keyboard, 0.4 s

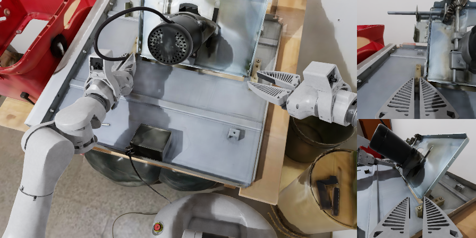R 154 623 408, -65 42 63, 69 0 72, 32. L -204 643 524, 15 45 88, 99 0 -16, 9. Camera 827, -8 90 44, 100 9 0

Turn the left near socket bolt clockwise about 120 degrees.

R> z2 L> f1 w1 e4 x4
